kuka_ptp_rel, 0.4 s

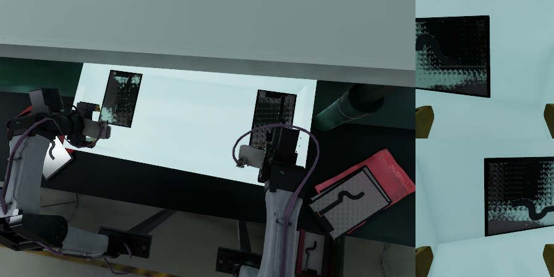R joints -4 102 84 -59 0 -92, 379 -258 129, 23 -1 -97, 97 -3 23, 93. L joints 18 115 101 -65 5 111, 417 347 125, 21 -3 -98, -98 6 -21, 92. Camera 331 -149 840, 11 13 -99, 12 -99 -12

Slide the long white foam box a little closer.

R: PTP_REL {A1 0.22, A2 13.83, A3 14.20, A4 -7.72, A5 0.67, A6 1.17}
R: GRIP(93.8)
L: PTP_REL {A1 -1.76, A2 11.70, A3 14.06, A4 -8.36, A5 -2.39, A6 -1.53}
L: GRIP(94.1)
